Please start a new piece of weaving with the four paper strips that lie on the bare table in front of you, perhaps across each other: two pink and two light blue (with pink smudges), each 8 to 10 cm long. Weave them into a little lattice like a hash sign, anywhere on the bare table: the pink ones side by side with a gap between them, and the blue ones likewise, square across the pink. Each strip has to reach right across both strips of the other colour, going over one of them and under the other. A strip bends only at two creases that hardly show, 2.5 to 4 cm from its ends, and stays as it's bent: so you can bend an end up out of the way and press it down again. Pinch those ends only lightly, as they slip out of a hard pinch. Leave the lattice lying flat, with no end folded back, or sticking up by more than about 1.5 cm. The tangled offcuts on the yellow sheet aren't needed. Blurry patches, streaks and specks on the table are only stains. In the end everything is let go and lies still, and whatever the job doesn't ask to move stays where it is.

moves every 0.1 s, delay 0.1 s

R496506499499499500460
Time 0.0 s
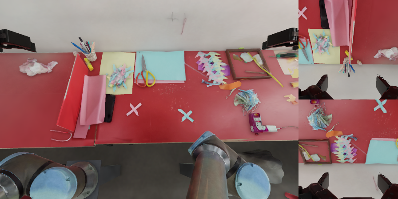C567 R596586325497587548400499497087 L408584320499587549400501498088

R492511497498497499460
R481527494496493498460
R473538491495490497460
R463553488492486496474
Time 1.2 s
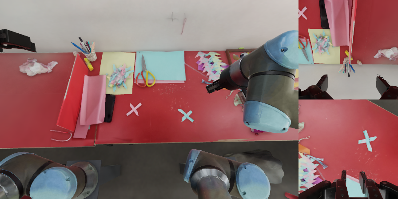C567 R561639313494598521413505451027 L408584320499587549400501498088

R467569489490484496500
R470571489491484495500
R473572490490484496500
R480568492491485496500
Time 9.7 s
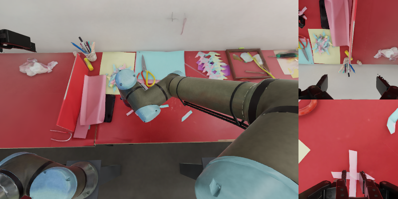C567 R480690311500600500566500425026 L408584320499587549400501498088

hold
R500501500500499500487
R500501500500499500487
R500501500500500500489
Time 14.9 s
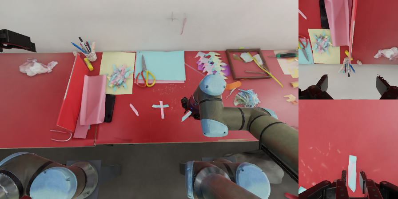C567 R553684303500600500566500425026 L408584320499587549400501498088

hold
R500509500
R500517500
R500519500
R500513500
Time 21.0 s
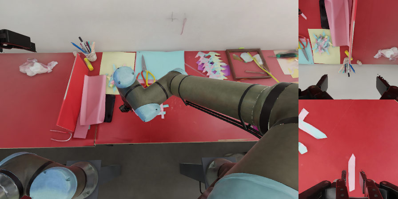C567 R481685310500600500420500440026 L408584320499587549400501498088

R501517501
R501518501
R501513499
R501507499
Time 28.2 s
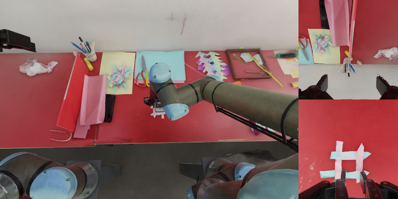C567 R512682315500600499401500490042 L408584320499587549400501498088

R506461520501500500540
R506470519500500501533
R504478516500500501520
R502489508500500500508
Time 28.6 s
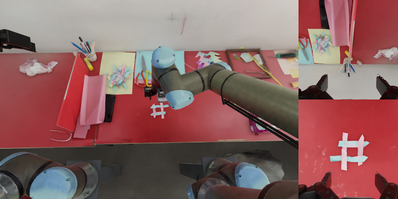C567 R514672321500600499400500490088 L408584320499587549400501498088

R501494504
hold
R500498501
hold
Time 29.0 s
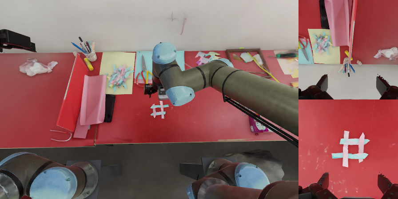C567 R514670322501600500400501490088 L408584320499587549400501498088

hold
hold
hold
hold
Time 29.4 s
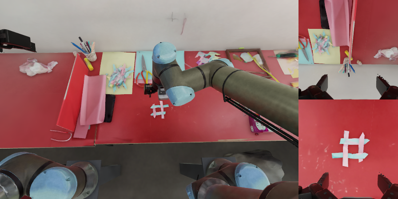C567 R514670322500600500401500490088 L408584320499587549400501498088

hold
hold
hold
hold
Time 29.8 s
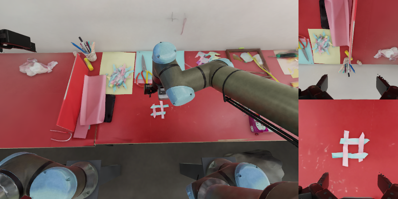C567 R514670322500600500401500490088 L408584320499587549400501498088

hold
hold
hold
hold
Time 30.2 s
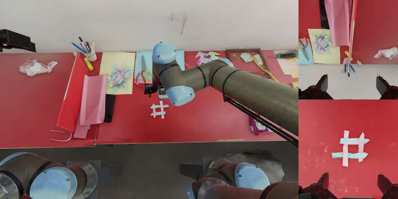C567 R514670322500600500401500490088 L408584320499587549400501498088

done
